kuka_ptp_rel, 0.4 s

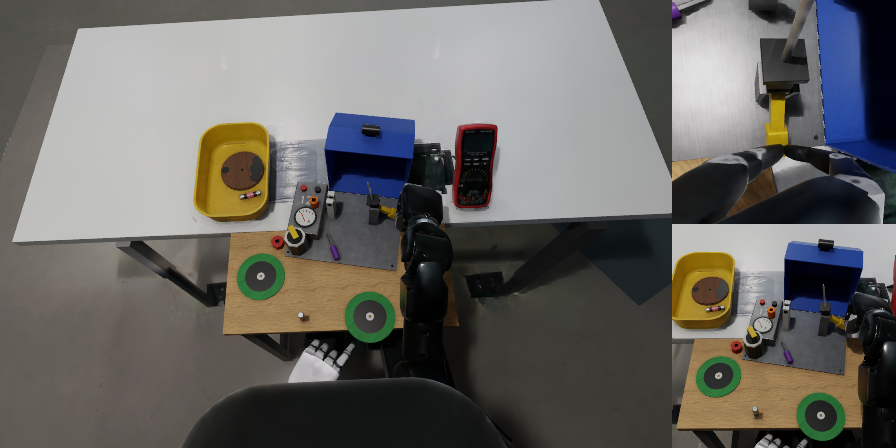R joints -42 11 -15 2 -101 11 55, 531 -115 56, 25 29 -92, 95 -24 18, 0, tips -6 97 165, -6 127 173, -16 96 119, -34 97 119, -51 98 109. L joints 5 14 -40 3 93 4 56, 264 -8 5, 70 -64 -31, 23 -21 95, 20, tips -14 96 169, -14 143 176, 1 103 121, 22 107 121, 38 109 117. Camera 154 -11 853, 40 3 -91, -2 -100 -5

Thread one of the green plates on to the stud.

L: PTP_REL {A1 -1.99, A2 -2.05, A3 0.00, A4 1.67, A5 0.39, A6 0.06, A7 -1.13}
L: GRIP(26.0)
